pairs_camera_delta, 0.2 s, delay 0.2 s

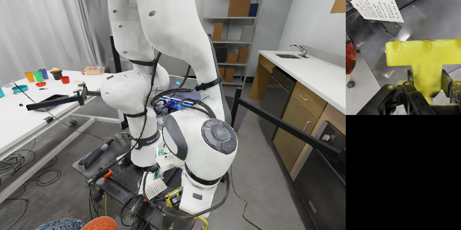R 46 283 526, -11 72 68, 86 -27 43, 42. Camera 588, 0 -86 -51

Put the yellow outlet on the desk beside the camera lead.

position x=+58 y=-50 z=+71 rotation rx=-0.1 ry=-18.5 rz=-9.3 grip=-40
